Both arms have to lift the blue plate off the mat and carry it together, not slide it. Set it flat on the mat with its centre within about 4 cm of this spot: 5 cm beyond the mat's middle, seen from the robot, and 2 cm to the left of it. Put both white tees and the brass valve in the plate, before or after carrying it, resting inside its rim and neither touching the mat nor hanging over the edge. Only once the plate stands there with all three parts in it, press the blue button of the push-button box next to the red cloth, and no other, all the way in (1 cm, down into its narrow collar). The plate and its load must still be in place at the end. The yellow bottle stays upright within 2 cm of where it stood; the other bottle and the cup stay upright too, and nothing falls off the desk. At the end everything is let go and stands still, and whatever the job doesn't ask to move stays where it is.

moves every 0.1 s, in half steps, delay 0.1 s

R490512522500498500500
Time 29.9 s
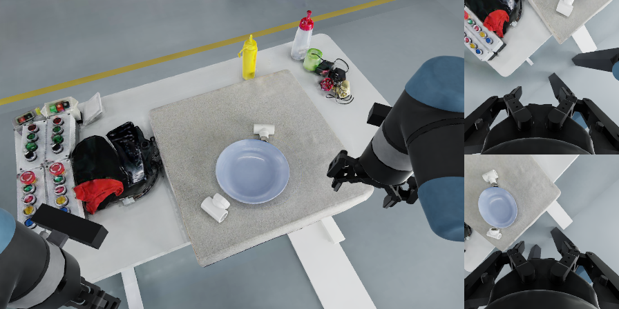C558 R559638317500600500593500464085 L442636272499600499594500467085

R480522544500494500500
R462544584500490500500
R451558607500486500500
R440568626500484500500
R440570626498484499500
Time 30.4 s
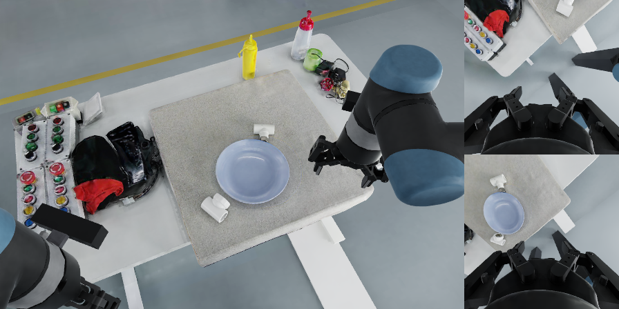C558 R552646333500600500595500470085 L442636272499600499594500467085

R439568628498484499500
R439570628500484500500
R439570628500482500500
R440570626500484500500
R440570626498484499500
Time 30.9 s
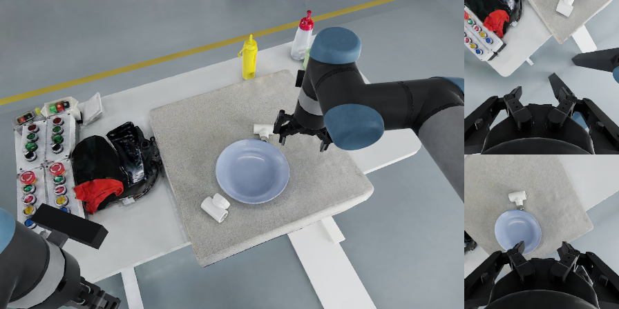C558 R537662365500600500599500484085 L442636272499600499594500467085

R440570626500484500500
R440572626500482500500
R441570625500484500500
R453556597498486499500
R463544571498490499500
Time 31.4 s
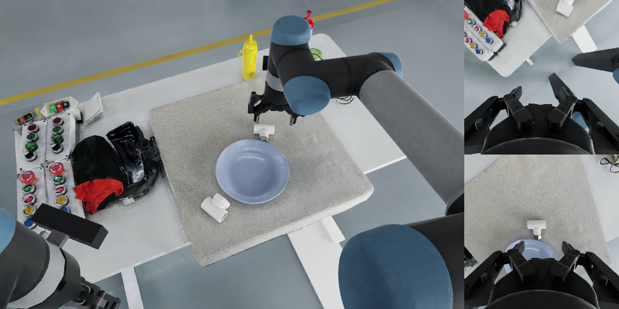C558 R526675390500600501600500494085 L442636272499600499594500467085

R483524532
R492512514
R499504497
R499504497
R499504497
R499504497
R499504497
R501504498
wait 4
R500526500
R498548499
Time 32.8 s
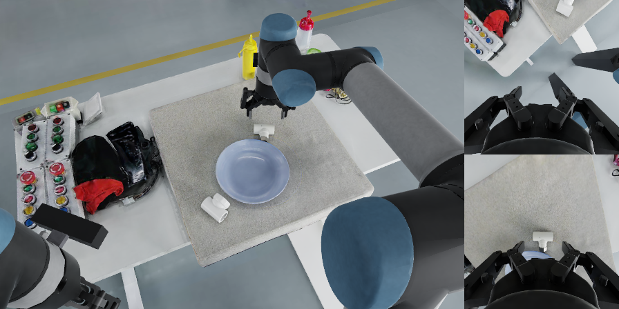C558 R522680397500600500600500498085 L442636272499600499594500467085

R498568499500502500500
R498568499
R500556500
R500540500
R500520500
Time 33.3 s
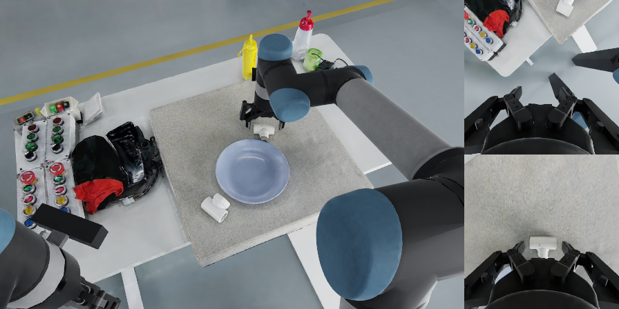C558 R522693397500600500600500497085 L442636272499600499594500467085

R500508500
R500500500500502500460
R500500500500502500460
R500500500500500500460
R500500500500500500460
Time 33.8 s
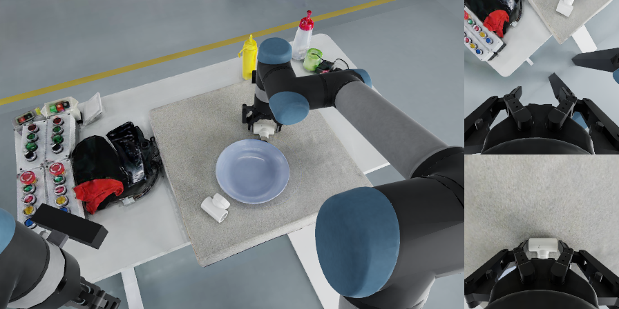C558 R522694397500600500600500496063 L442636272499600499594500467085

R500500500500500500460
R500500500500502500460
R502484505500500500460
R503466512
R499426506
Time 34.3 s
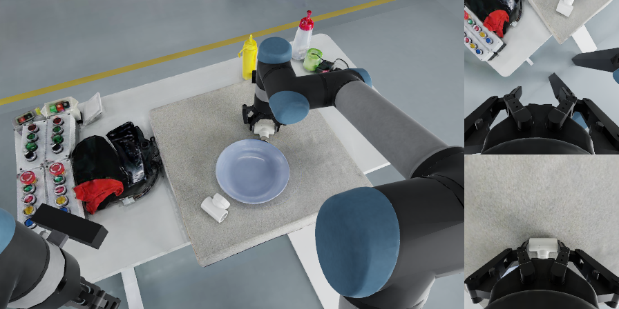C558 R522693397500600500600500496058 L442636272499600499594500467085

R497396497
R481404450502508501490
R467432413502516501490
R454466375502522501490
R450478369502522501490
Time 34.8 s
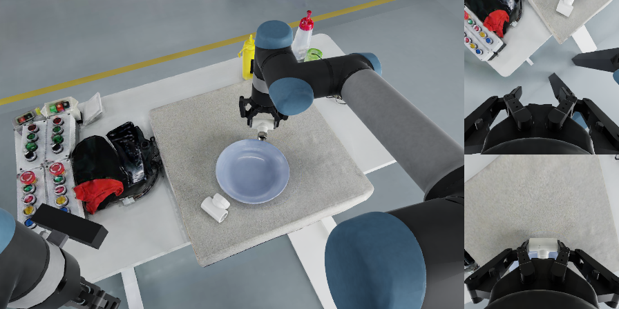C558 R519679387500600499600499491058 L442636272499600499594500467085

R449490367502522501490
R451492372502522501490
R464522406502516501490
R474550437502512501490
R487566474
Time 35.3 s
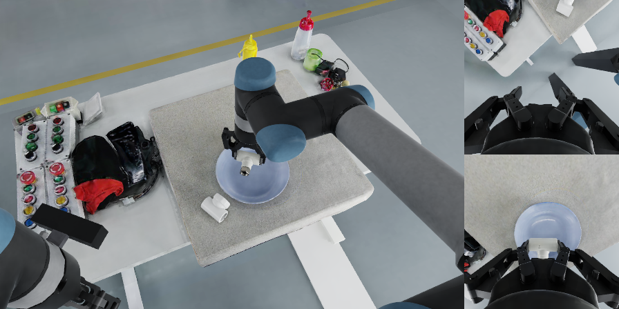C558 R509680361500600499597499475058 L442636272499600499594500467085

R494564489
R500550500
R500538500
R499516502
R500506500
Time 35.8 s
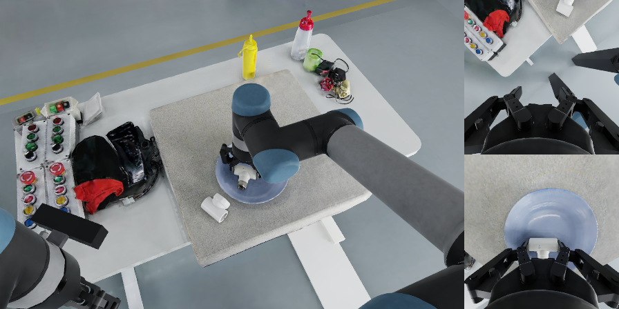C558 R508692358500600500596500474058 L442636272499600499594500467085

R500500500500500500514
R500500500500500500513
R499498502500500500513
R499498502502500501509
hold
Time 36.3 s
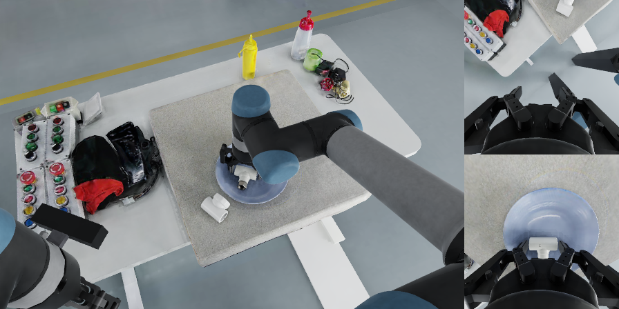C558 R508693359500600500596500474071 L442636272499600499594500467085

hold
hold
hold
R500476500
R500456500
R495414496
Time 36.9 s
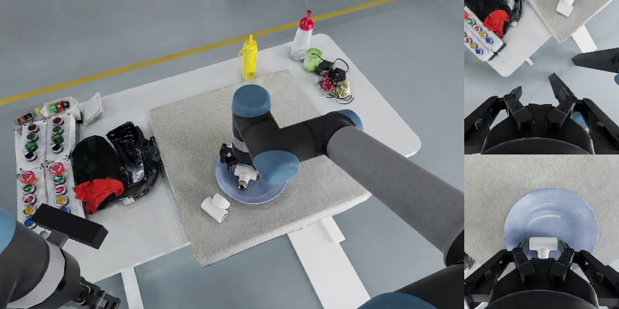C558 R508691358500600500596500474071 L442636272499600499594500467085

R491390491
R462412454500520500506
R435456420500540500506
R412500389500554500511
R409512386500554500506
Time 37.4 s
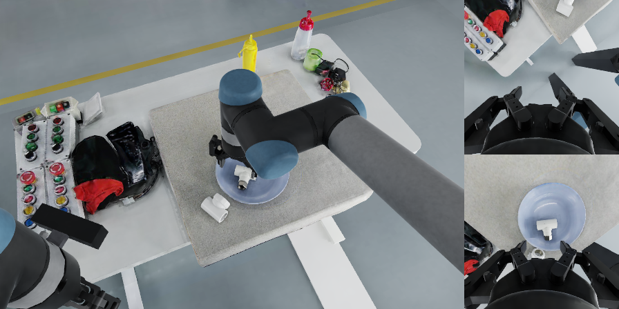C558 R500676349500600500591500459077 L442636272499600499594500467085

R425516404500542500508
R445512429500532500500
R475506464502516501500
R490504484502508501500
hold
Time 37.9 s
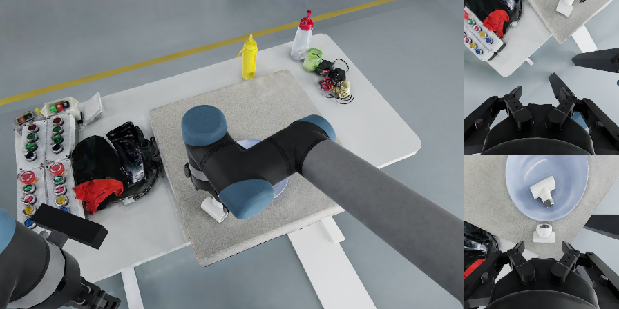C558 R487678333500600500577500437085 L442636272499600499594500467085

hold
hold
R502522496
R502546496500502500500
R502566496
R501572498
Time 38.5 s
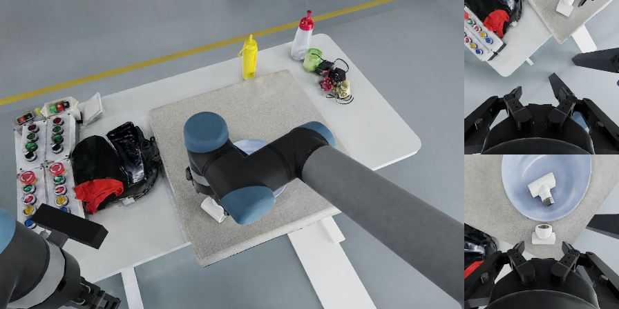C558 R488683332500600500577500436085 L442636272499600499594500467085

R501560498
R499548497
R498524499
R500514500
R500504500498500499460
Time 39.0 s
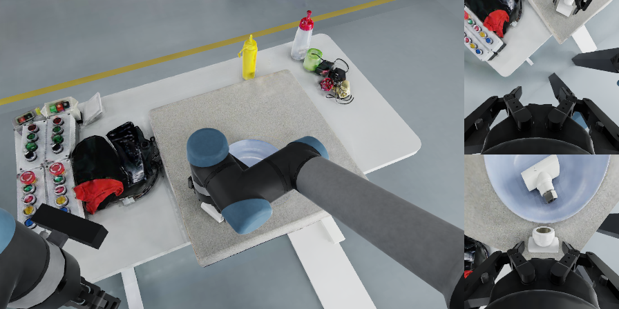C558 R487693332500600500577500436085 L442636272499600499594500467085

R500504500498500499460
R500504500498500499460
R500504500500500500460
R500504500500500500460
R500502500500500500460
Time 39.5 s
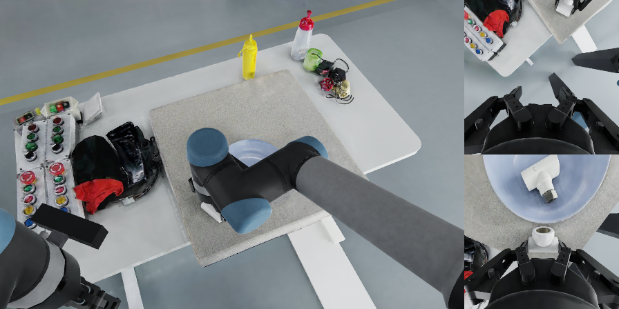C558 R487693332500600500577500436061 L442636272499600499594500467085

R500474500500500500460
R500446500
R510406518500496500490
R520388538500490500490
R543416584502474501490
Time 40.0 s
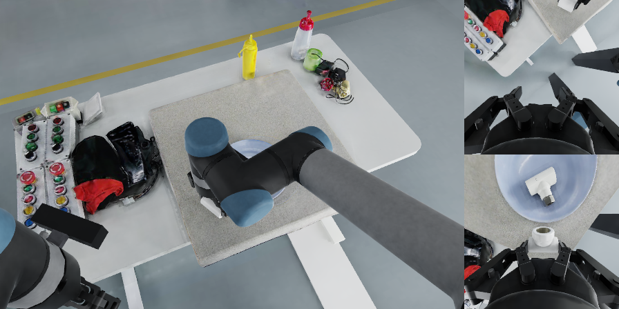C558 R489681334501600499578499438061 L442636272499600499594500467085

R559458615502462501490
R575490640502454501490
R576492642500454500490
R565514622500462500490
R554534599500468500490
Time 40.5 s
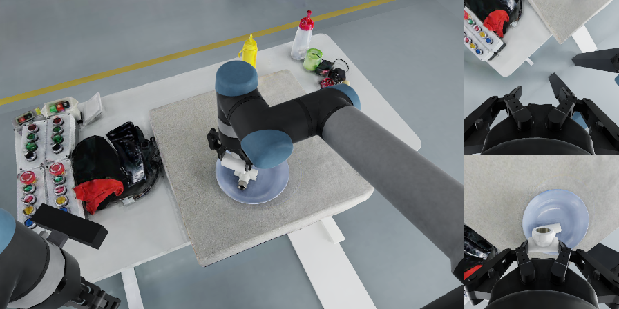C558 R502676360500600500593499463061 L442636272499600499594500467085

R528560555502484501490
R514568526502492501490
R500560504
R501544503
R499522502
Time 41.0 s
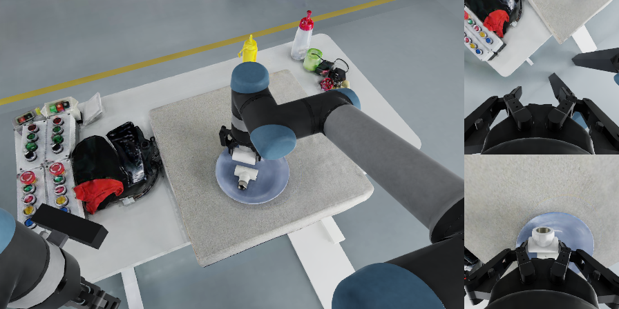C558 R507689369500600500596500473061 L442636272499600499594500467085

R500510500
R501502498500500500514
R501500498500500500513
R500500500500500500513
R500498500500500500508
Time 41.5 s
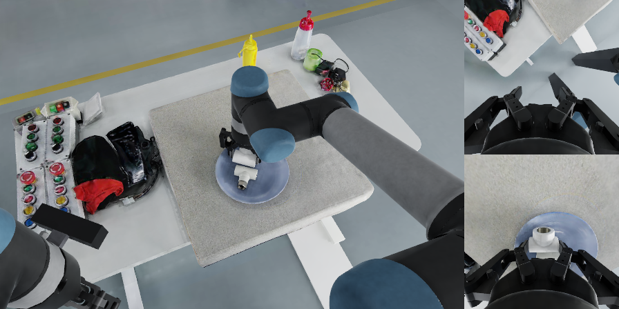C558 R507690369500600500596500473074 L442636272499600499594500467085

hold
hold
R500488500 L509510519500496496500
R500476500 L519518540502490492500
R500458500 L538536577500482485489
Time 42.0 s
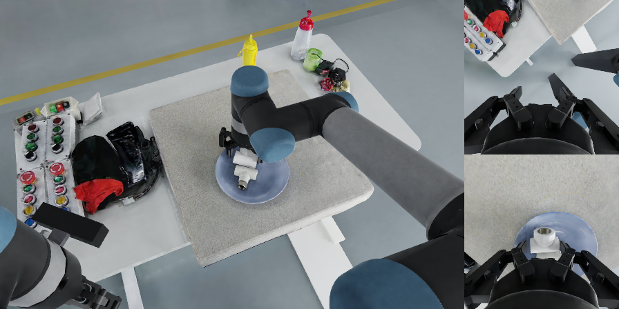C558 R507689369500600500596500473074 L443637273501600499595499468085

R499446502 L550546598500476480489
R510432502 L559556617500472476481
R518426504501498503500 L559556621502472477490
R535446505500484515491 L560556624502472477483
R541470506500470529491 L560554624500472476491
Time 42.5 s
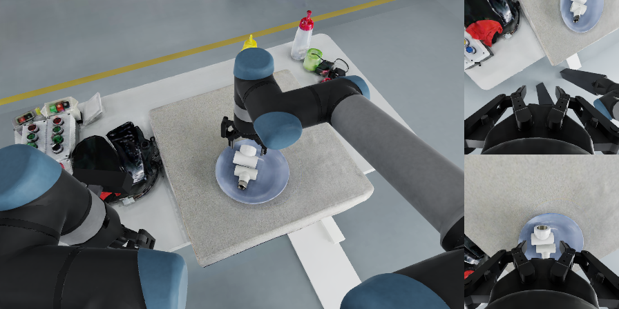C558 R509678369499600499597501474074 L454648296517599501598484486065

R559498505499462537482 L560554624501470474484
R564506505500462538491 L560554624503470475491
R572516506499460537482 L560554624502470477484
R570516506500460538491 L560554624502472477491
R573518505499460537482 L560556624500472476484
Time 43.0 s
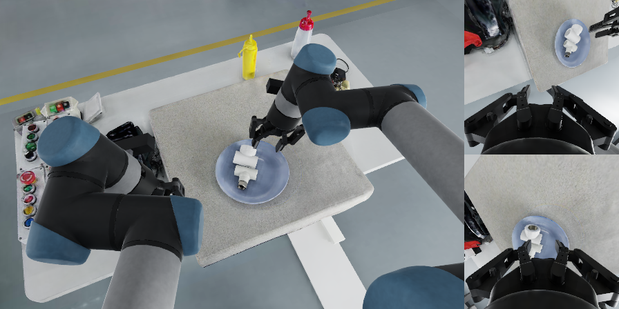C558 R523678371473596494596527502051 L468661323534594508593465508045

R573518503499462537491 L561558622501470474491
R565516503498464532484 L562570605503470475488
R558516502498468528494 L562582590502472477495
R540512503500476520491 L549576556501480483500
R531510503500484515500 L538562533500486487500
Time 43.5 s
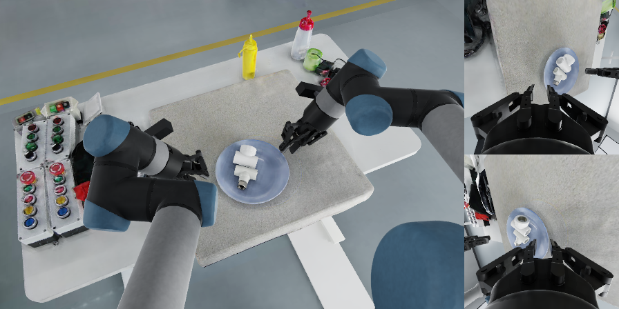C558 R537682371453586482582550527031 L481676347548586518581449528028

R514504502500492509500 L517534510501494494500
R508502502 L509518504
hold
hold
hold
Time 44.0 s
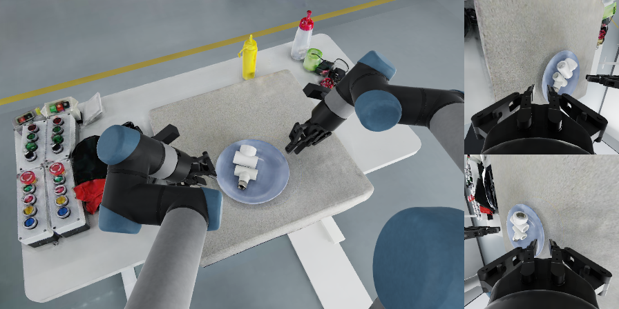C558 R540683371449584480578555531028 L484683349551584520578445531028

hold
R490516498 L515514505
R481534494 L527528508
R472544489 L534540511
R473542488 L533542511
R476532489 L524534509
R480526491 L519526506
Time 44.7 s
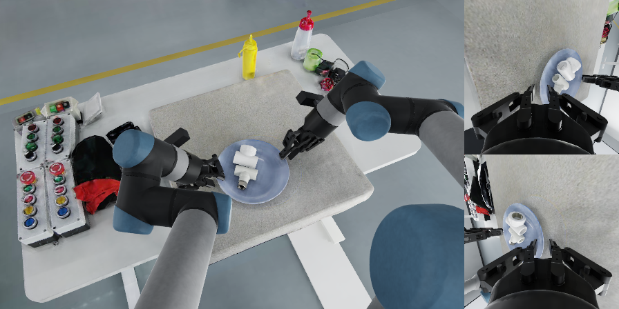C558 R536689370449584480578555531028 L490689351551584520578445531028

R487514494 L507514503
R494508495 L504508502
R497504497
R497504497
R497502497498500499472 L500500500500500500472
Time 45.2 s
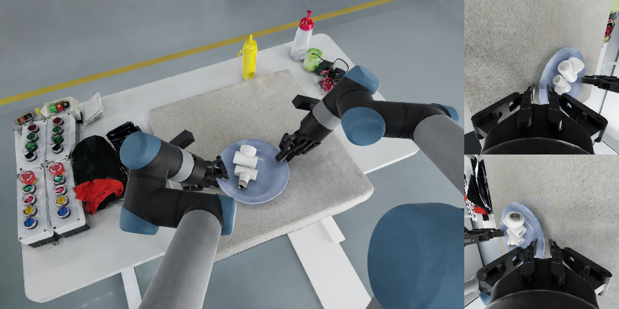C558 R534691370449584480578555531028 L492691352551584520578445531028

R497502497498500499472 L500500500500500500472
R499502497500500500474 L500500500500500500472
R501502498500500500488 L498500499500500500487
R501502498500500500489 L498500499500500500488
R501500498500500500489 L498500499500500500488
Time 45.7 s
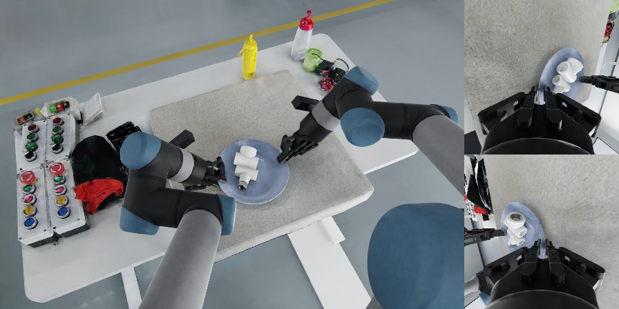C558 R534692369449584480578555531011 L492691352551584520578445531012

R500482500 L498482499
R500464500 L500464500
R498440510 L498440510
R495428520 L495428520
R487440551 L487440553
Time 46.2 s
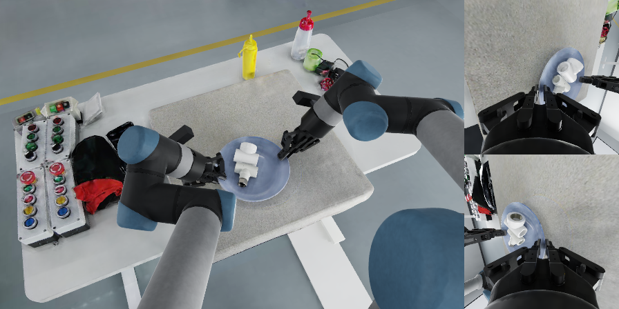C558 R534686370449583479578555531011 L492685353551584520578445531012

R482460578 L480460577
R475482598 L473484598
R475492598 L473492598
R474498600 L472498599
R476500601 L474500600
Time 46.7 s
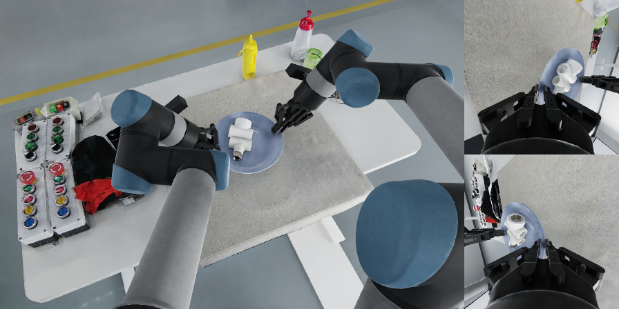C558 R529680388449584480578555531011 L487679370551584520578445531012

R480520581 L476520581
R485538561 L483540561
R493550530 L489552530
R497550516 L493550515
R500540504 L497540503
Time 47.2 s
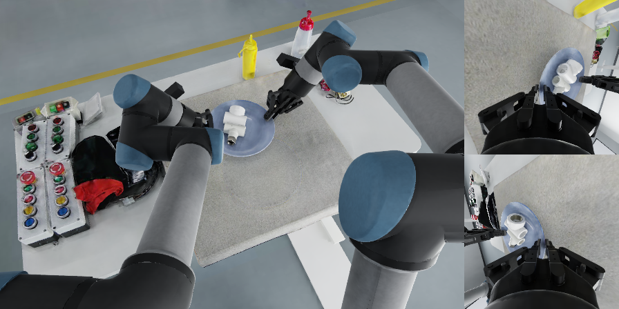C558 R525688402449584480578555531011 L484687385551584520578445531012

R498530504 L497532503
R499514502 L497516501
R499506502 L497508501
R502502501501500498517 L498502499500500500516
R502502501501500498517 L496502498499500502516
